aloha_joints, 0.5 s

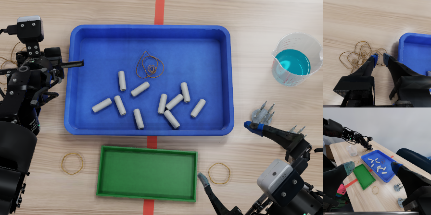R joints -42 42 8 113 16 35 20, 213 -120 247, 64 75 -18, 77 -64 9, 93. L joints -39 -10 15 23 -22 6 17, 440 225 37, 65 12 -75, 18 -98 -1, 13. Camera 53 -39 900, 32 2 -95, 7 -100 0
[-0.673, -0.181, 0.269, 0.399, -0.389, 0.107, 0.302, 0.14, -0.727, 0.730, 0.145, 1.966, 0.277, 0.602, 0.346, 1.00]

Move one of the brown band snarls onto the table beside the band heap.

[-0.673, -0.181, 0.269, 0.400, -0.389, 0.107, 0.298, 0.28, -0.727, 0.730, 0.145, 1.966, 0.277, 0.602, 0.346, 0.49]
